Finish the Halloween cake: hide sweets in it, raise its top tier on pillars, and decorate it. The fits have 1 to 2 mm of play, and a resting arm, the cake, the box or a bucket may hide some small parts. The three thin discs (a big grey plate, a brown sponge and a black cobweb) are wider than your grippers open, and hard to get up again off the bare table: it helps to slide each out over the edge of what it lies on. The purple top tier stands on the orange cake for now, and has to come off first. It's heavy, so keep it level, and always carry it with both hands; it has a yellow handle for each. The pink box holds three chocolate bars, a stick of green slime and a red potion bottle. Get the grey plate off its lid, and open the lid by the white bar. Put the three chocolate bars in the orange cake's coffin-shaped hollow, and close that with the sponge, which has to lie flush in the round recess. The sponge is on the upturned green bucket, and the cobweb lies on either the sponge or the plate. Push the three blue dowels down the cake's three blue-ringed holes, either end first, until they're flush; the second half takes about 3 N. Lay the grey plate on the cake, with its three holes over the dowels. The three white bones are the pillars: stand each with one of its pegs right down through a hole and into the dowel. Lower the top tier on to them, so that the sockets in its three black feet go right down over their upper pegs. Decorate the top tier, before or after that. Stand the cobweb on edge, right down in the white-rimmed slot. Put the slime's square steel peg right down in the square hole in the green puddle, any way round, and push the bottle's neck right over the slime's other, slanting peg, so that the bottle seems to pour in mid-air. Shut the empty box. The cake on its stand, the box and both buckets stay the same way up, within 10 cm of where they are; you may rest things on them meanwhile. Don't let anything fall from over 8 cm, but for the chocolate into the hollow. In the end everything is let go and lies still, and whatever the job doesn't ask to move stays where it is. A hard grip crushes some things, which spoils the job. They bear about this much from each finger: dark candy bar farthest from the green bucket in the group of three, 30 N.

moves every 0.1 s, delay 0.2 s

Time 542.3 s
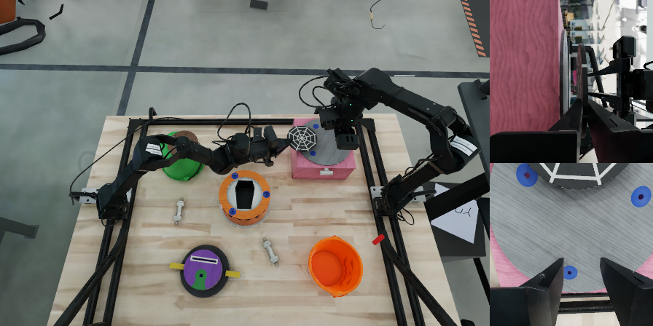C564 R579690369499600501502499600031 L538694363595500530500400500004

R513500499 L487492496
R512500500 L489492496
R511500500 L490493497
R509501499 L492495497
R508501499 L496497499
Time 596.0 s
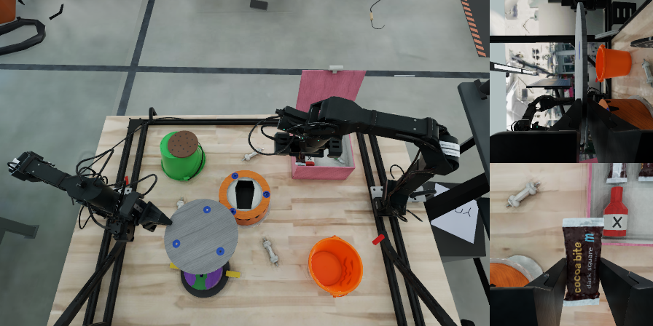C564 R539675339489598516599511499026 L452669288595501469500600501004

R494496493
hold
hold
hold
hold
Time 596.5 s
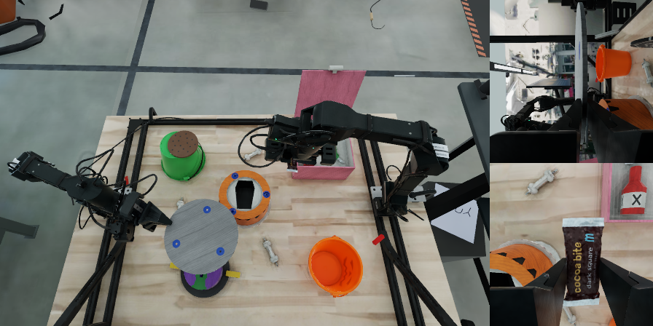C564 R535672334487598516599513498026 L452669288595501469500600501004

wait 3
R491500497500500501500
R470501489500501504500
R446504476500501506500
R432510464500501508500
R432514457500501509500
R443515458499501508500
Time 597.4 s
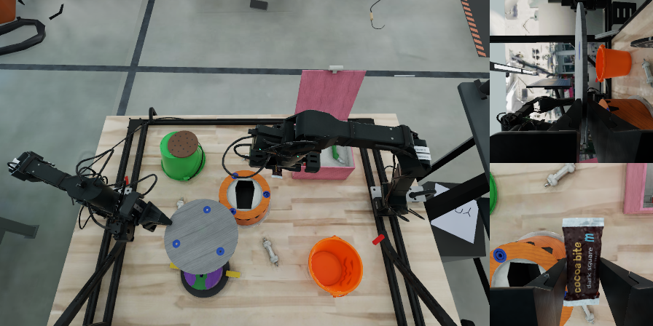C564 R517675326481597516598520497026 L452669288595501469500600501004

R464511470499501505500
R485506487
R497500498
hold
hold
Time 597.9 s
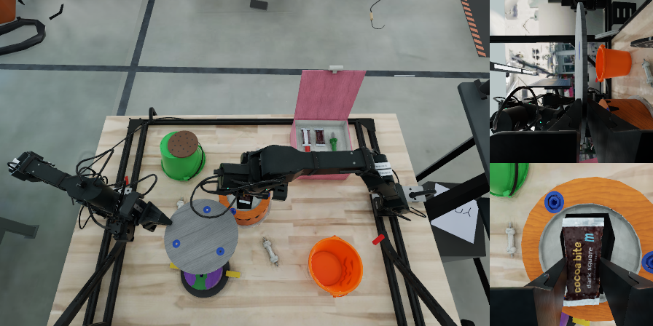C564 R501680313474595516596527496026 L452669288595501469500600501004

hold
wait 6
R500504500
R500508500
R499508500
R499506500
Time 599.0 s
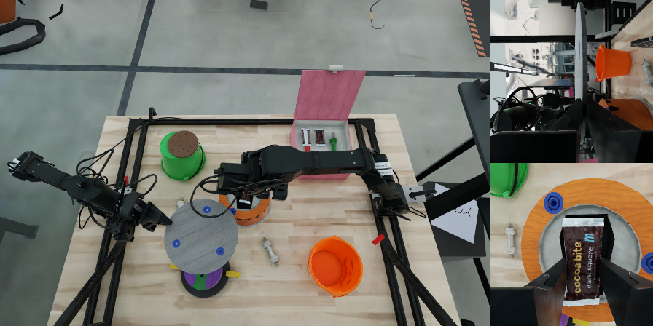C564 R501682314474595516596527496026 L452669288595501469500600501004

R500506500
R500505501
R500504500
R499503500
R499504500
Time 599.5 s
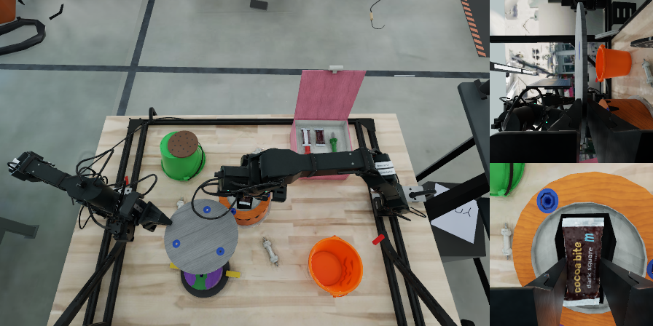C564 R501684314474595516596527496026 L452669288595501469500600501004

R500504500
R500505501
R500505500
R500505500
R500505500
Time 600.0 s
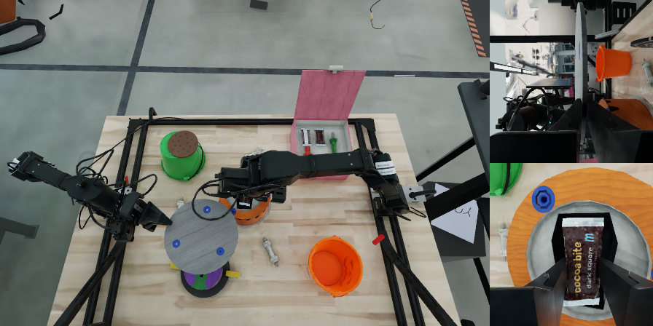C564 R501687314474595516596527496026 L452669288595501469500600501004

R499504500
R500504500
R500503500
hold
hold
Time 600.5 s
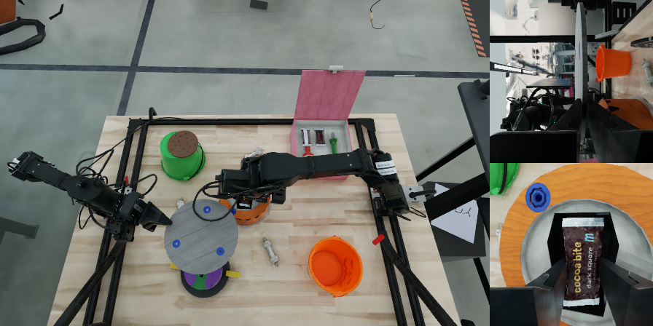C564 R501689314474595516596527496026 L452669288595501469500600501004

hold
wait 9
R500500500500500500514
R500501500500500500509
R500500500500500500506
hold
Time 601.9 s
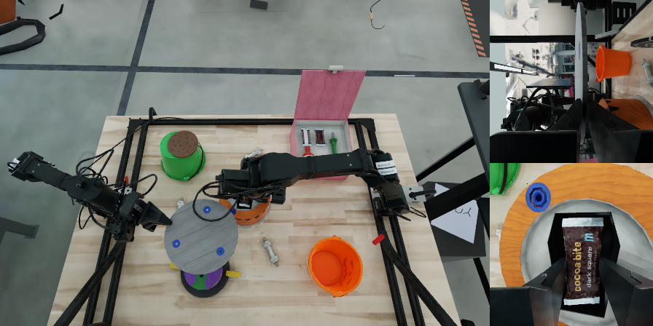C564 R500688314472595516596529496035 L452669288595501469500600501004

hold
hold
R501496500
R501488501500498500500
R501485500
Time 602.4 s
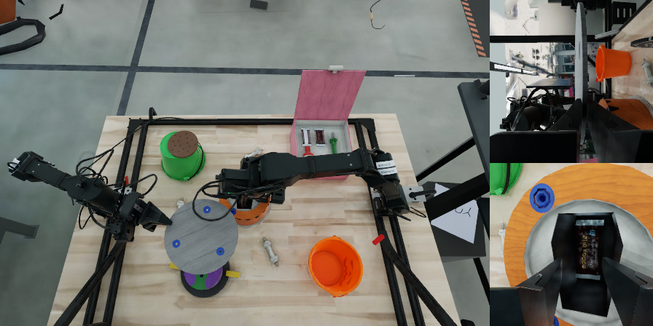C564 R500688314473595516596528496035 L452669288595501469500600501004

R501484501501498500500
R500484501
R501483501501498500500
R500486501
R503489504503492498515
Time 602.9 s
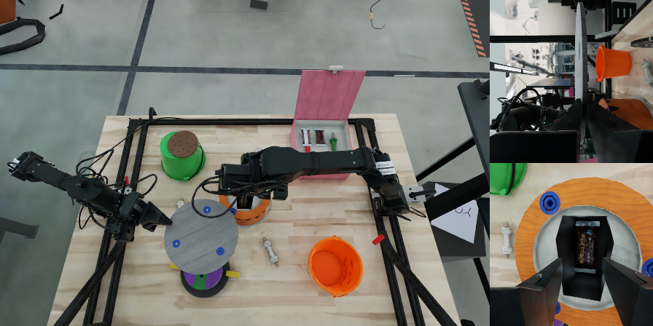C564 R502681314474595516597526499035 L452669288595501469500600501004

R506491508505485496515
R505495506504489497510
R506497506503489498500
R507497509504487497500
R506497508504489497500
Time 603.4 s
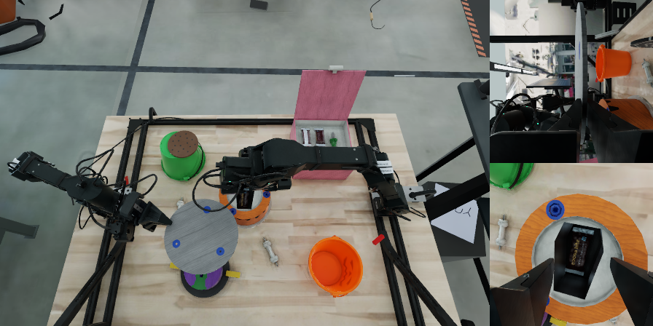C564 R504678317477596517597521515049 L452669288595501469500600501004

R506498508503489498500
R508498509504487497500
R507498509504488497500
R507498509503489497500
R508499510504488497500
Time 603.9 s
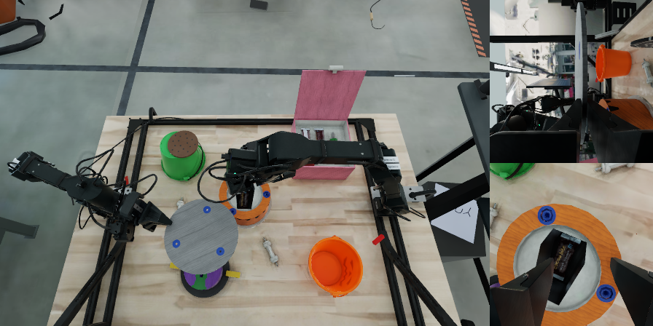C564 R508677322479596518591512539049 L452669288595501469500600501004

R506499509504488498500
R507500509503488497500
R508500510503487497500
R507500510503488497500
R507500510503488497500
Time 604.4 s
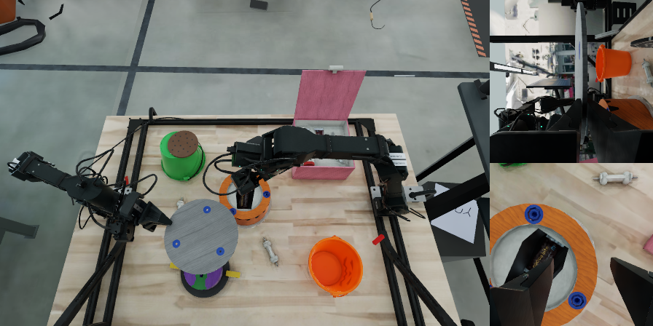C564 R512677327482596519582504557049 L452669288595501469500600501004

R508501510503487497500
R508501510503488497500
R507500509503488497500
R508500510503487497500
R507500510503488497500
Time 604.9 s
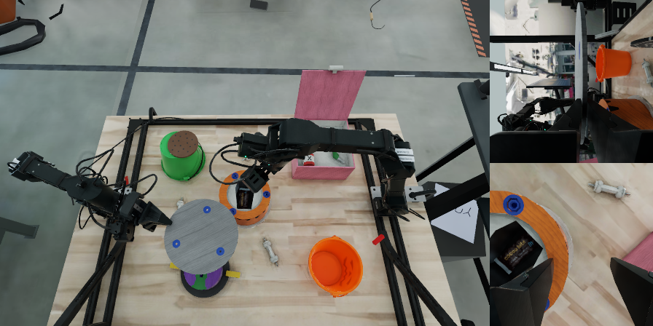C564 R516678332484597520568497573049 L452669288595501469500600501004

R507501510503488497500
R508502510503487497500
R508501510503488497500
R507501511503488497500
R508501511503487497500
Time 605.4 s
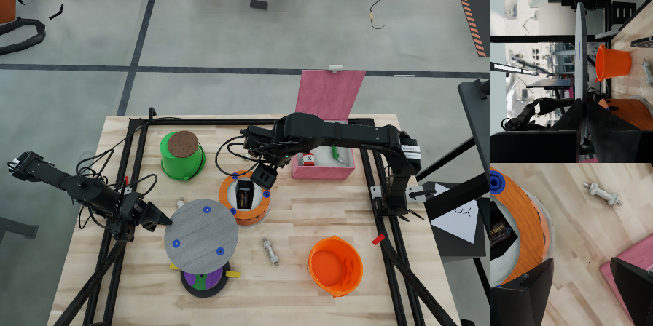C564 R521679337486597521549489586049 L452669288595501469500600501004

R507502510502488497500
R507502509502487497500
R508502510502487496500
R507502509503488497500
R507502509503488497500
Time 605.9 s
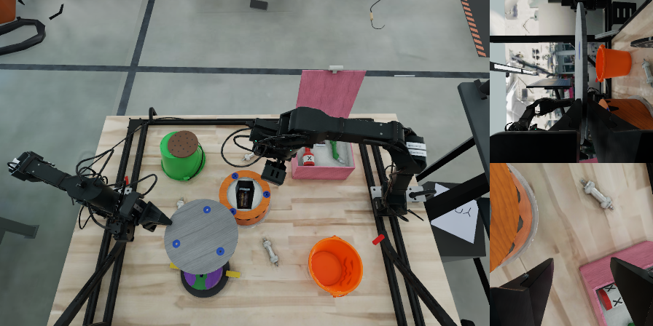C564 R525680342488597521529483594049 L452669288595501469500600501004

R508503511502487496500
R507501511502487497500
R507501510502487497500
R508502510502487497500
R507502509502488497500
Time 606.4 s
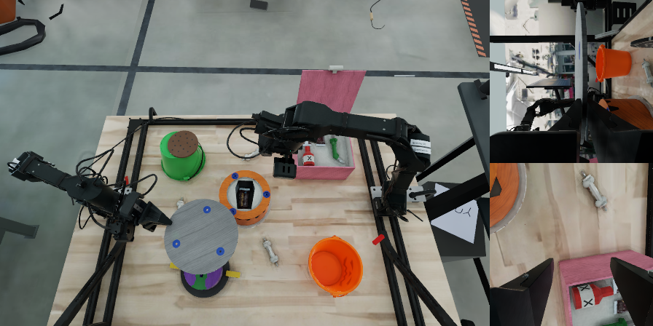C564 R528682347490597522507478597049 L452669288595501469500600501004

R507502510502488497500
R508503510502487497500
R507503509502488497500
R507502510502487497500
R508502510501487496500
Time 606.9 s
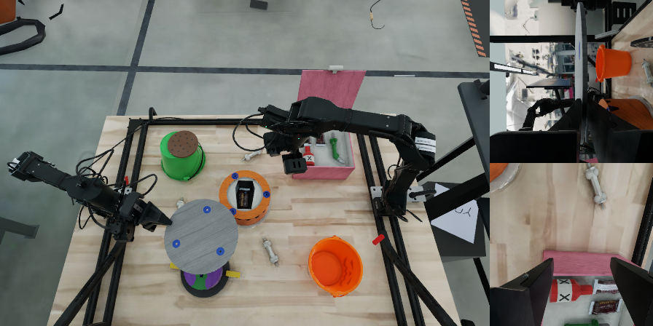C564 R532684352491597523483476596049 L452669288595501469500600501004

R508502510501488497500
R507502510502488497500
R507503510502486497500
R507502509501487497500
R507502510501488497500
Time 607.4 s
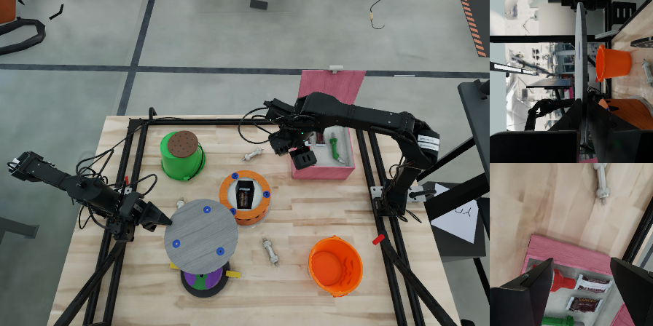C564 R536685357493597522461477589049 L452669288595501469500600501004

R508502511501487497500
R507502510501488497500
R507503510502487497500
R507503510502487497500
R507503510501487497500
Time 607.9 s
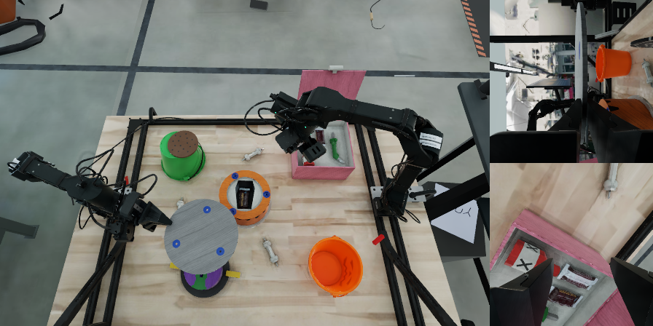C564 R540687362494597522442479579049 L452669288595501469500600501004

R508503510501488497500
R508503511501487496500
R506502510501487497500
R506503510501487497500
R508504510501486497500
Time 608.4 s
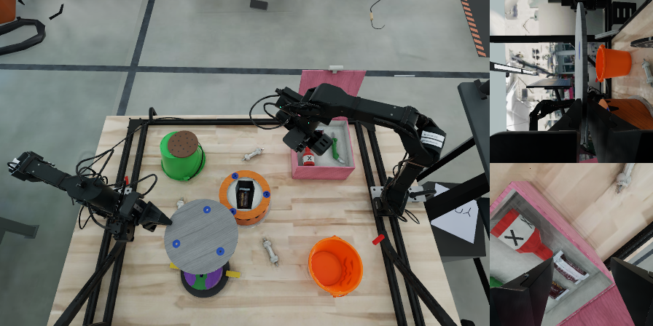C564 R544689367496598522424483563049 L452669288595501469500600501004

R507504509501488497500
R507503510500488497500
R506503511501488497500
R506503510501487497500
R506504508500488498500
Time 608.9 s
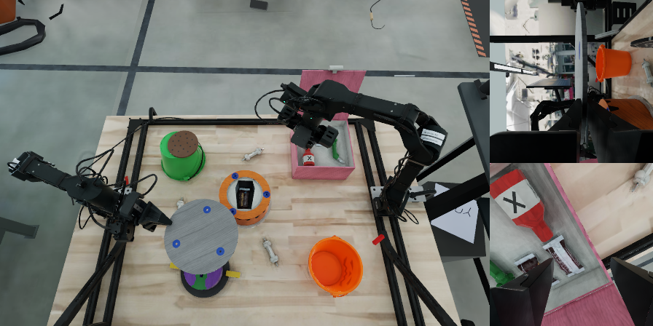C564 R548691371497598521411488545049 L452669288595501469500600501004

R505503508500490498500
R504503508501491498500
R504502507501491498500
R502502504500494499500
R502501504500495499500
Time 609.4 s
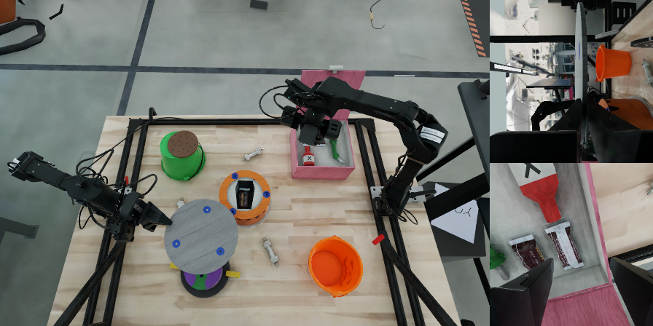C564 R550693374498598520404492528049 L452669288595501469500600501004

R502502504500494499500
R502502505501493499500
R502502504501494499500
R501502504500495499500
R502501504500495499500
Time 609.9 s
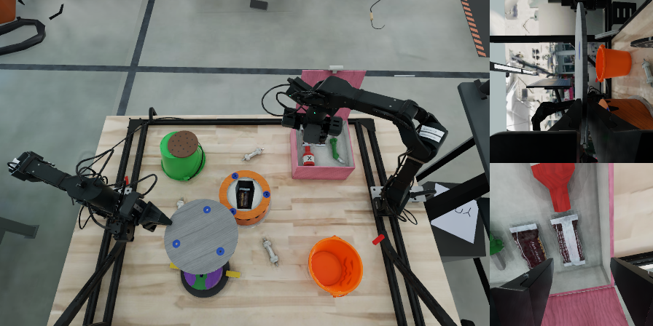C564 R552695376499598520402495518049 L452669288595501469500600501004

R501500504501496500500
R501500503501496500500
R500501503500495500500
R502502504500494499500
R501502504500494499500
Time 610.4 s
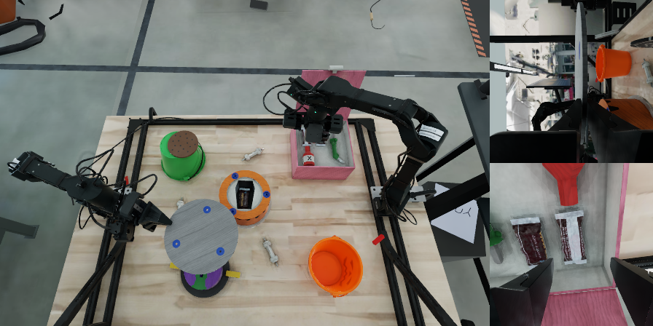C564 R553696377499598520401497510049 L452669288595501469500600501004

R501502504501495499500
R502502504501495499500
R502502504501494499500
R500501503500496500500
hold
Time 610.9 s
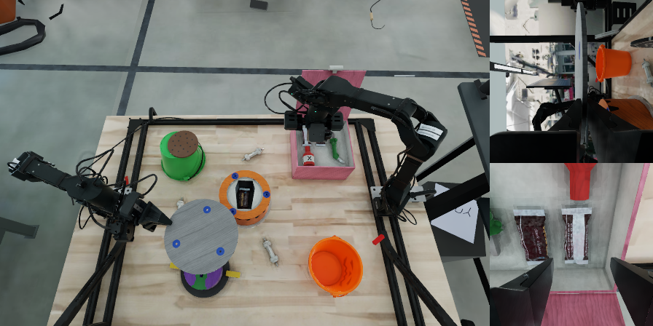C564 R554697378499598519400499500049 L452669288595501469500600501004

hold
R499498501
hold
hold
hold
hold
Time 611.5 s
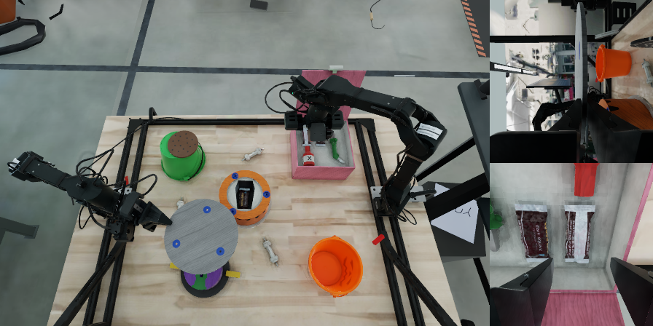C564 R554697379499598519400499499049 L452669288595501469500600501004

R500506500500502500492
R500512499500503500492
R501515498500503500495
R501515498500503500500
R500513499
R500513500
R500513500
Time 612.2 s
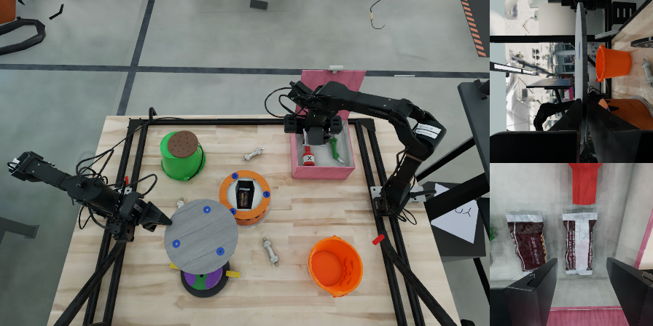C564 R554704378499598519400498504042 L452669288595501469500600501004

R501515500
R500514500
R500508500500501500479
R501503500500501499479
R500501500500500499486
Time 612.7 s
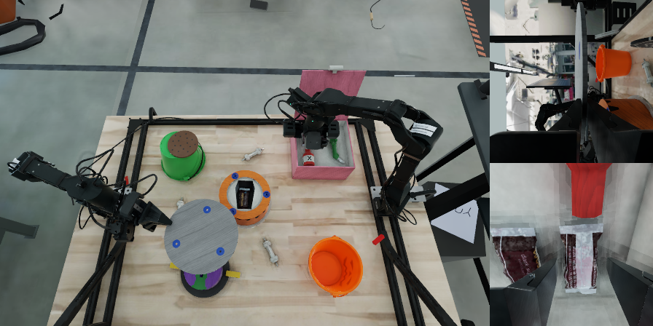C564 R554710378499598519400498504035 L452669288595501469500600501004

R500500501500500500494
R501500501500500500495
R501501500500500500495
R500501500500500500504
hold
R500493500
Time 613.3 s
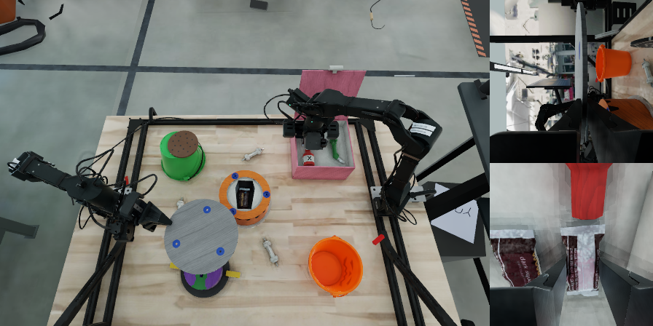C564 R554710378500598519400499505027 L452669288595501469500600501004

R501487501
R500485500
R500485500
R499487500
R500487499
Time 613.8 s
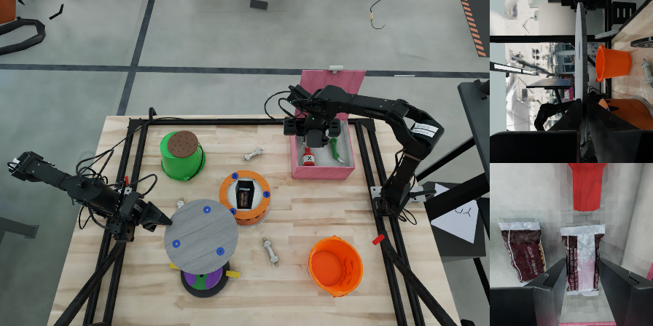C564 R554705378500598519400499505027 L452669288595501469499600501004

R500486499
R500485500
R500485500
R500487500
R500493499
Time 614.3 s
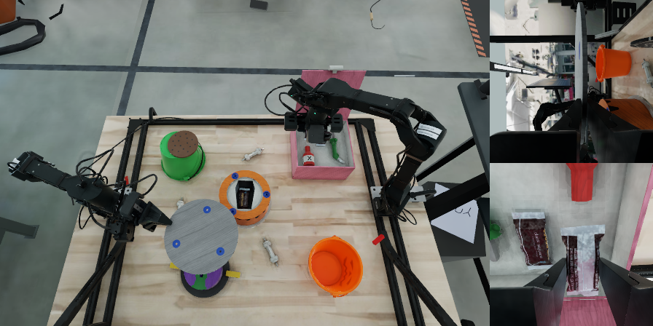C564 R554698378500598519400499505027 L452669288595501469499600501004

R500498500
hold
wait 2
R493495495
R478482481502500502500
R462467462503500505500
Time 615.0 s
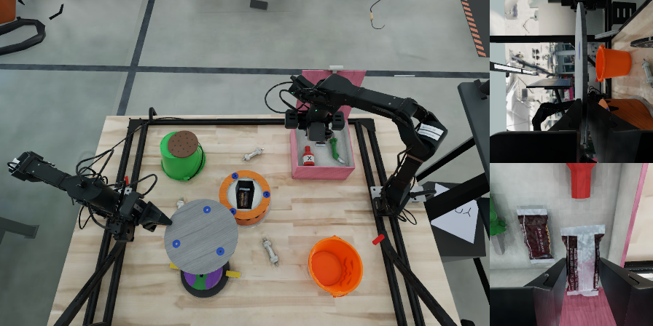C564 R553696378499598519400499504027 L452669288595501469499600501004

R456458447502500507500
R461456440501500508500
R472462445501500507500
R484475462501500505500
R494489485
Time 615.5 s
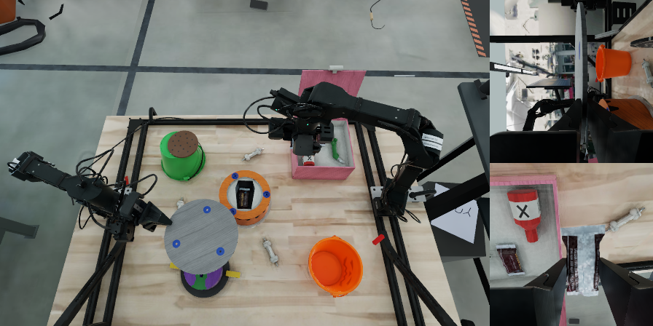C564 R535677353489597523401487504027 L452669288595501469499600501004

R499499497
hold
hold
hold
hold
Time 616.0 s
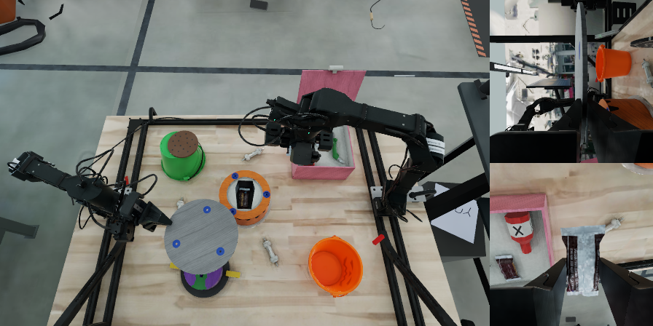C564 R533674349487596523401486504027 L452669288595501469499600501004

R492500496
R467500480499499503500
R442502459499500507500
R428505439498500509500
R430510427497500509500
R445511429497499508500
R467509450497500505500
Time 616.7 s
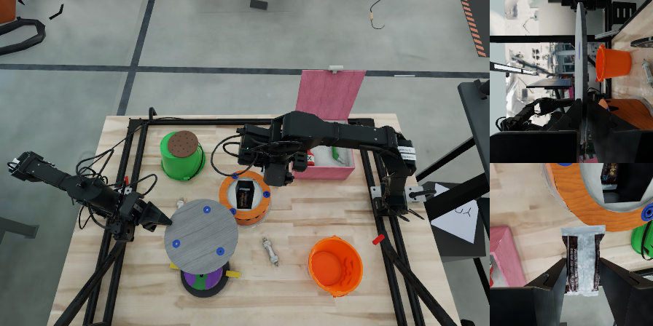C564 R507676327477595521403476504027 L452669288595501469500600501004

R487504479
R497500498
hold
hold
hold
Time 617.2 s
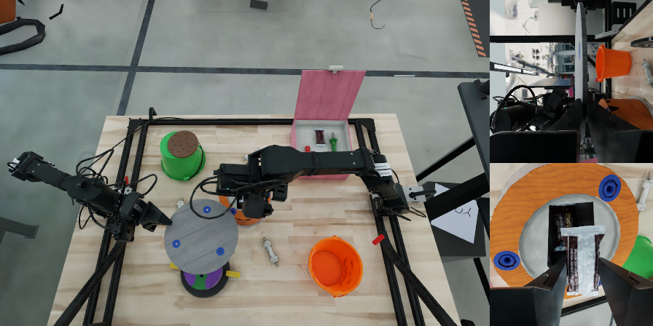C564 R498679315473594519404471505027 L452669288595501469500600501004

R500504500
R500507500
R500508501
R500507500
R500506500
R500506500
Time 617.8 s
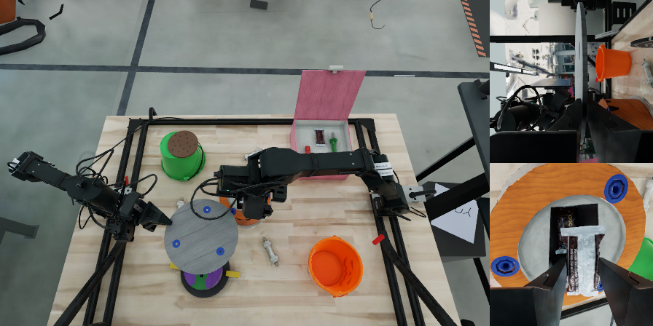C564 R498682315473594519404472505027 L452669288595501469500600501004

R500505500
R500504500
R499504500
R500505500
R500505500
